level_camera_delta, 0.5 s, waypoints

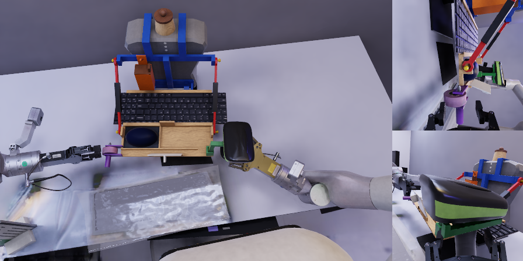R 110 719 254, -86 -17 48, 51 -16 85, 68. L -288 734 243, 92 30 27, 31 -95 -1, 51. Camera 848, 0 92 39, 100 0 0

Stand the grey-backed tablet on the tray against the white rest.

R525505486500500500501 L500500500500500500501
